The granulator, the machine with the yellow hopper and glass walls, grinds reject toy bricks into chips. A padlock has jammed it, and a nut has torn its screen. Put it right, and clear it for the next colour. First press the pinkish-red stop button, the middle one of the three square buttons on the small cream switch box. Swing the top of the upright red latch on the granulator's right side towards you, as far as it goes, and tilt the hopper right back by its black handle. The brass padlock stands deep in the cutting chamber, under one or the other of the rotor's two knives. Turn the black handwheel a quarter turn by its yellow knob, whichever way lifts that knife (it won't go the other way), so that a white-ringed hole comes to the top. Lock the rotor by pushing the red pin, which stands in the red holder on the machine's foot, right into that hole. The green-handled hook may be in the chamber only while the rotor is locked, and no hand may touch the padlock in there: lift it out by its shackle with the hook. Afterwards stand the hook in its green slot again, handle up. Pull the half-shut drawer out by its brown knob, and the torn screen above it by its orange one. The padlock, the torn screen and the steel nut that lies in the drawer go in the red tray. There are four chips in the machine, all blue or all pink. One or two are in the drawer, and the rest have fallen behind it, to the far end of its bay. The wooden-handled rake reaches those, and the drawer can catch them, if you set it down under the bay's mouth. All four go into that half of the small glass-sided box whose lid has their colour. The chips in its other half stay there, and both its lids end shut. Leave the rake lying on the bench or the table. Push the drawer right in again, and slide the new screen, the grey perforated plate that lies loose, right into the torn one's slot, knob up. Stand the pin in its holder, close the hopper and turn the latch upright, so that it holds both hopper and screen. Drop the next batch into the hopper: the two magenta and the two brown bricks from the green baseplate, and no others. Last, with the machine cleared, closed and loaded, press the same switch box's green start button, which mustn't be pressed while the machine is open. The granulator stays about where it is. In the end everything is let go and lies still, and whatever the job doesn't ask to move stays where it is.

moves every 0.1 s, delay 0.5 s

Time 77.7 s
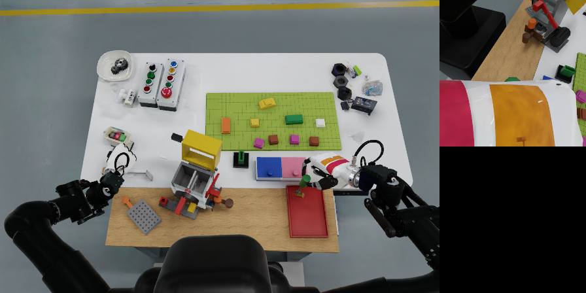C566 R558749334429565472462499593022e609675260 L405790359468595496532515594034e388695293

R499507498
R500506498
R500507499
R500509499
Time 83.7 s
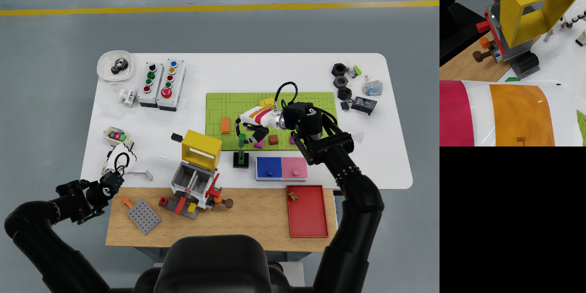C566 R512749368441565452437499577022e574688304 L405790359468595496532515594034e388695293

R501510500
R500511500
R500511500
R500509499
R500507499
R500507500
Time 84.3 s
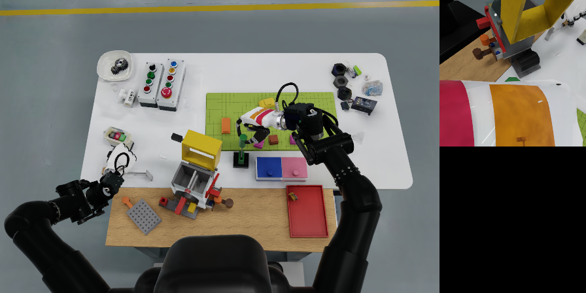C566 R513751369441565452436499577022e574690304 L405790359468595496532515594034e388695293

R500508500
R500508500
R500508499
R500505499
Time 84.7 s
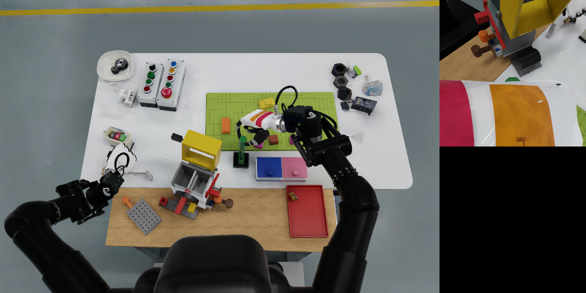C566 R513755369441565452436499577022e573692304 L405790359468595496532515594034e388695293

hold
Re500505500
Re500505500
hold
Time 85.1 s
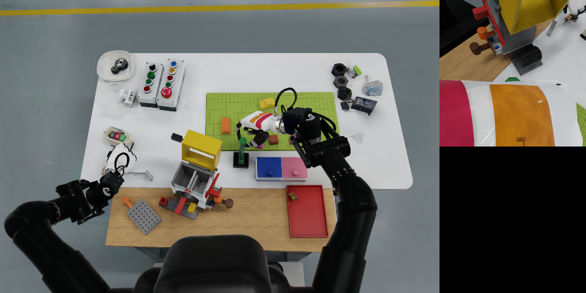C566 R513757369441565452436499577022e573693305 L405790359468595496532515594034e388695293

hold
hold
hold
R500500500500499499528
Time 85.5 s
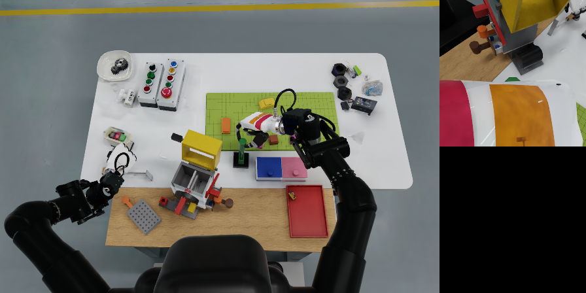C566 R513758369441565451436499577022e573694304 L405790359468595496532515594034e388695293

R500500500500499499528
R500500501500500500518
R499498501500500501505
hold
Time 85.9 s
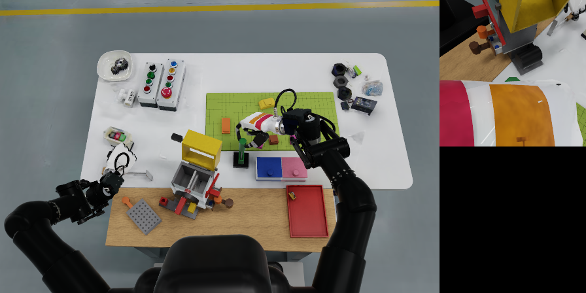C566 R513758369441564451436499577022e573695304 L405790359468595496532515594034e388695293

hold
hold
R500486500
R500473500
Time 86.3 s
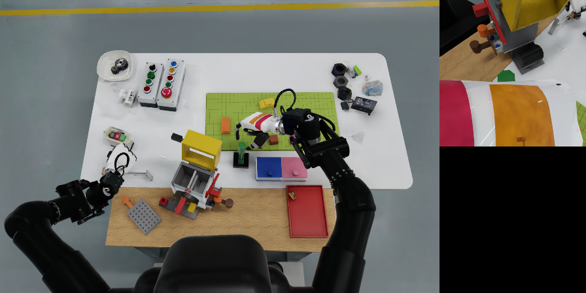C566 R513758369442565451436500576040e572695305 L405790359468595496532515594034e388695293

R501465488503498499500
R502467474505497499500
R504481466506499501500
R506495465507501502500
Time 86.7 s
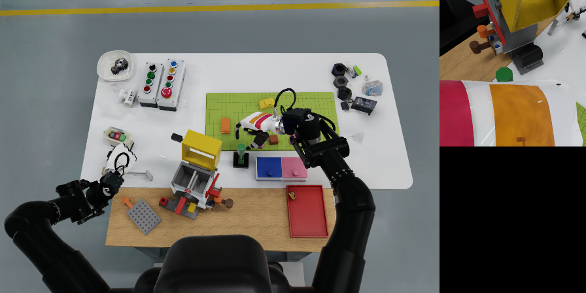C566 R513758369442565451435500576040e573694304 L405790359468595496532515594034e388695293

R507504462506502501500
R505511464502503502500
R504518467497504502500e521511483
R504523468495505502500e516513486
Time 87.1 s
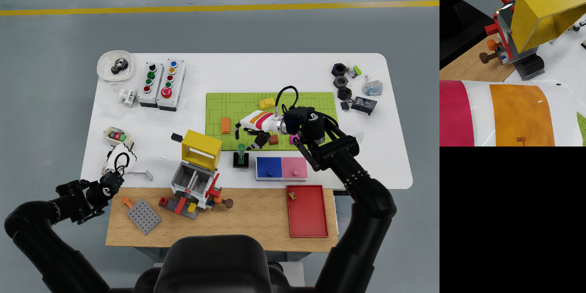C566 R512746362443567453434497575040e581687300 L405790359468595496532515594034e388695293

R502515480497503501500
R501518484495502500500
R500525483494503500500
R499532477492503500500
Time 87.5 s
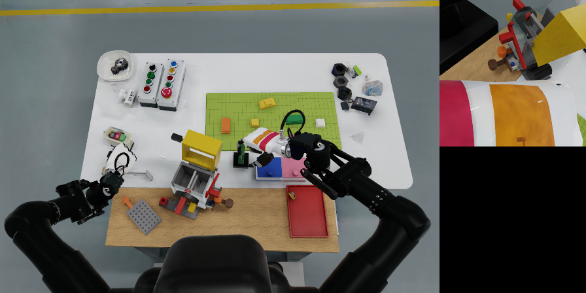C566 R514748348440568459437491577040e593685291 L405790359468595496532515594034e388695293

R499520485494502500500
R495521488496505502500
R491527487496508503500
R489533480494508504500
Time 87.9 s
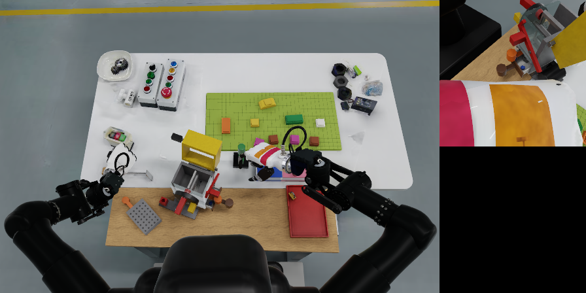C566 R514756340437565458441495580040e597689288 L405790359468595496532515594034e388695293

R488527482496509504500
R488522484497508504500
R488517486497506503500
R491513490498505502500
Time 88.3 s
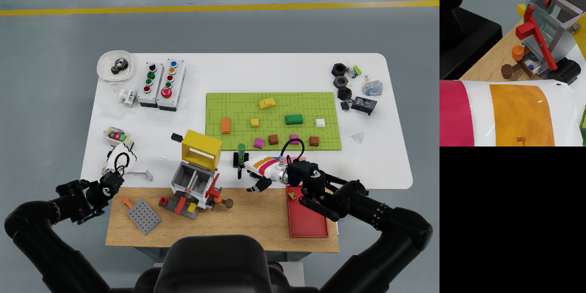C566 R513765335433561458446499584040e597694287 L405790359468595496532515594034e388695293

R491509492499503502500e498514499
R492508494e497512500
R492506495
R494504497
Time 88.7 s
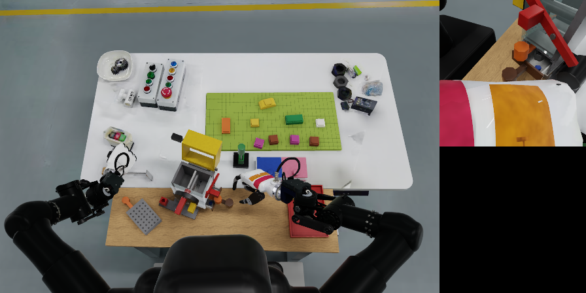C566 R508775329425555464457500590040e596701288 L405790359468595496532515594034e388695293

R495504497
R495505497
R495505497
R497504498
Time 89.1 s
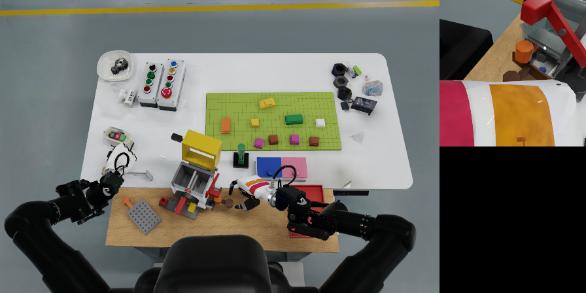C566 R505778327422553466460501592040e595706288 L405790359468595496532515594034e388695293

R499502499
hold
hold
hold
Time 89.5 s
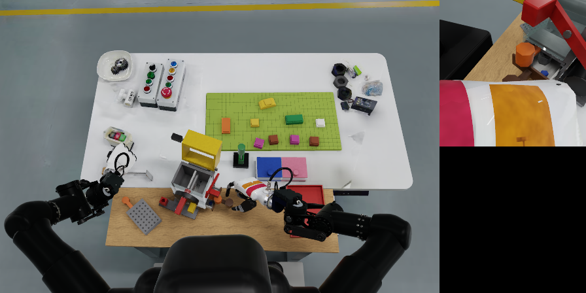C566 R502780326422553466460501592040e594708288 L405790359468595496532515594034e388695293

hold
R500500499
R500500499500500500469
R499499499500500500469
R500499499500500500485
R500499500500500500490
R499499500500500500490
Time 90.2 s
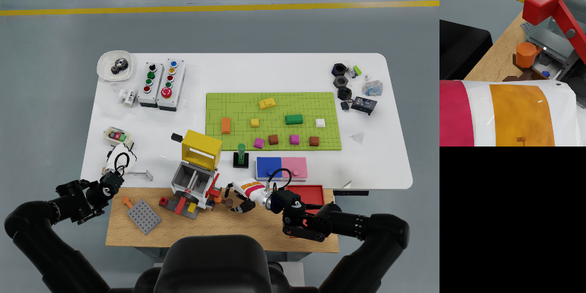C566 R502781325422553466460501592040e593708289 L405790359468595496532515594034e388695293

R500499500500500500490
R509499497
R517499493
R527500490
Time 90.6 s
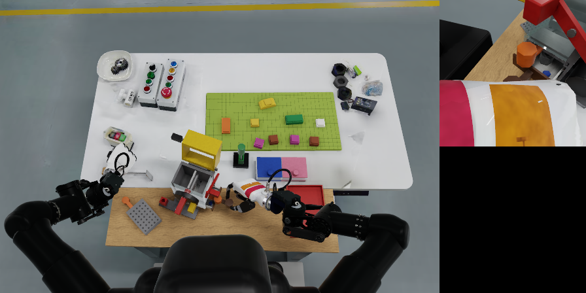C566 R502781325422553466461501592025e594708288 L405790359468595496532515594034e388695293

R531500489
R534500488
R533500488
R521500493
R516506495
R515509494
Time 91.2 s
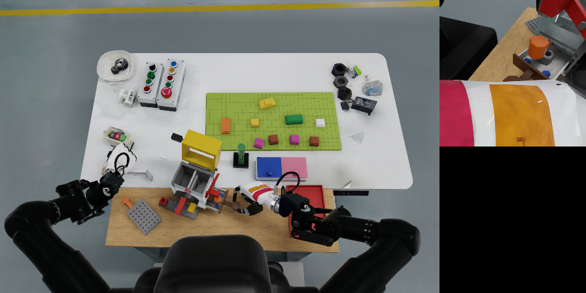C566 R509780322423553466460501592025e598706284 L405790359468595496532515594034e388695293

R516511495
R508511499
R502512501
R499511500
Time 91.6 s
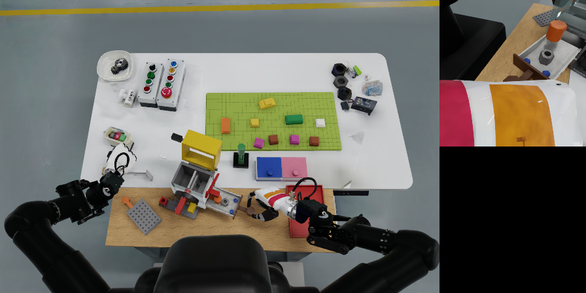C566 R519780318423553466460501592025e604701277 L405790359468595496532515594034e388695293

R499509499
R499507500
R499507500
R499507500
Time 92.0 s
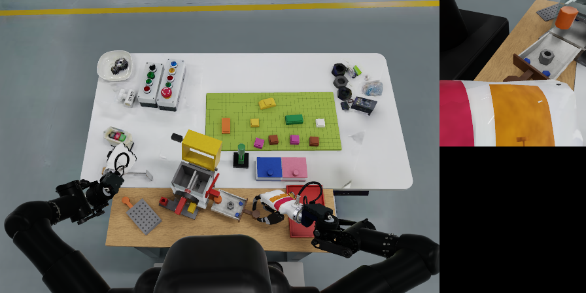C566 R524784317423554466461501592025e605702275 L405790359468595496532515594034e388695293

R499507500
R500505500
R500502500
hold
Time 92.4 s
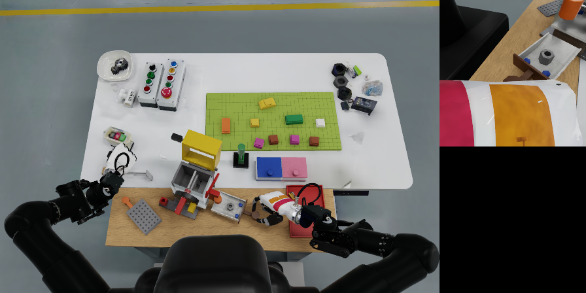C566 R523788317423554466461501592025e604705276 L405790359468595496532515594034e388695293

hold
hold
R492504501500503500490
R487507500500505500490
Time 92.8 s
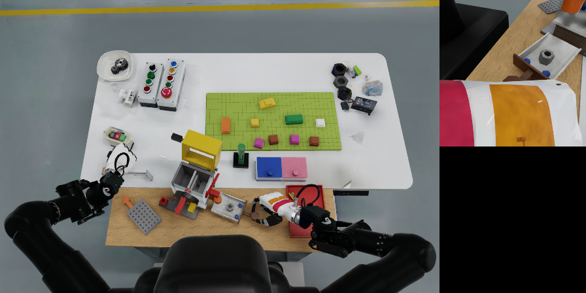C566 R523790316423553466461501592025e603706277 L405790359468595496532515594034e388695293

R485506497499504500490
R488505498499503500490
R490505500500503500490
R491504499
R492504499500501500490
R494503499
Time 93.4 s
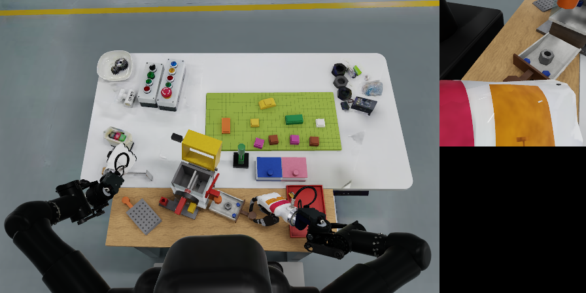C566 R521792317421554470465501594025e602709278 L405790359468595496532515594034e388695293

R496504500
R497505502500501500490
R497504502
R498502500
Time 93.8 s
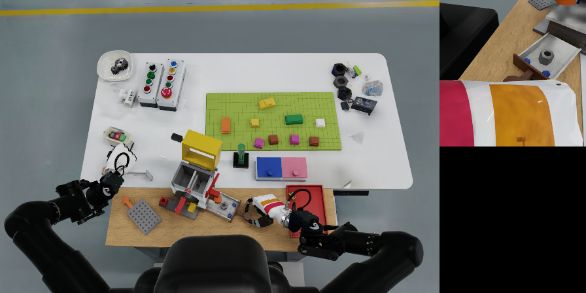C566 R517794317420554473468501595025e600712279 L405790359468595496532515594034e388695293

hold
hold
hold
R501501500500500500525
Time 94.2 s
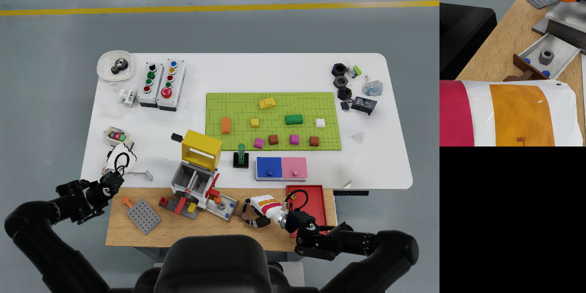C566 R515795317420554473469501595025e599714280 L405790359468595496532515594034e388695293

R501501500500500500525
R500500500500500500515
R500500500500500500505
hold
hold
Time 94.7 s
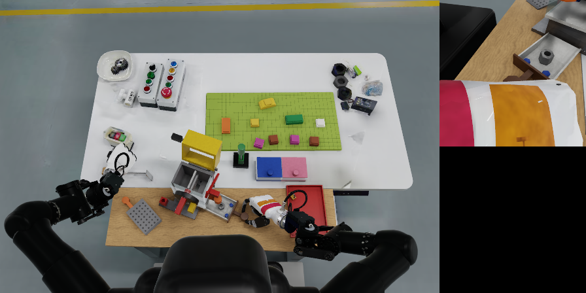C566 R515796317420554473469501595027e598714280 L405790359468595496532515594035e388695293

hold
R498488501
R496476503
R484476509502497496500
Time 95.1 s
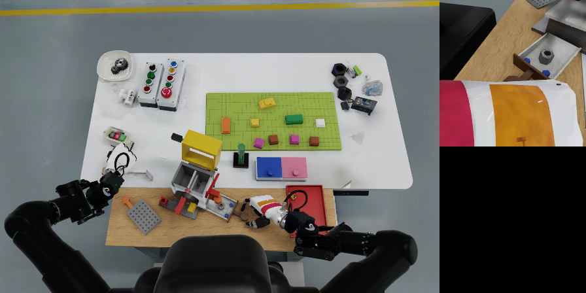C566 R515796317420554474469501595040e598714280 L405790359468595496532515594035e388695293

R475485514503494492500
R478490509503494495500
R481495508503495496496
R481500508502496494500
R479500509503495495500
R485499507502497497500
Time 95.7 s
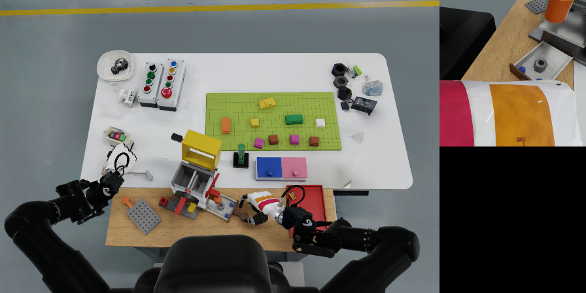C566 R512790319423558472467502595040e597711283 L405790359468595496532515594035e388695293

R489502505
R490503503500499499500
R492504502
R493503503
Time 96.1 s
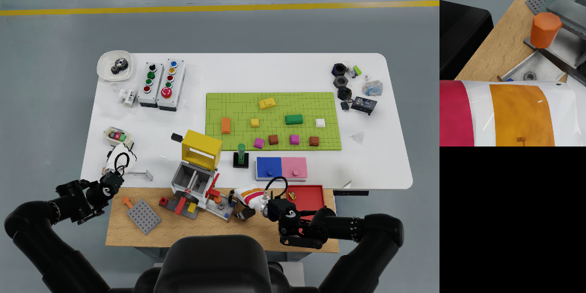C566 R504788323430564469461502592040e591711290 L405790359468595496532515594035e388695293

R494503503501500499500
R494503502
R494503502
R495503502e492497506
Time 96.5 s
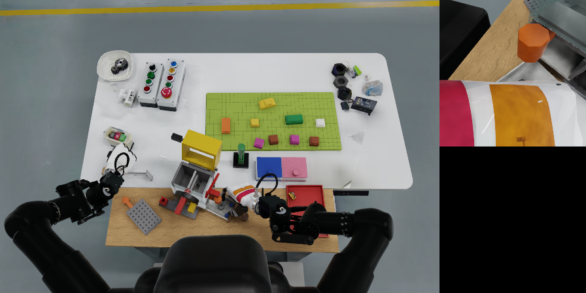C566 R499789325432566468459501591040e586713293 L405790359468595496532515594035e388695293

R498502501e494495506
hold
hold
hold
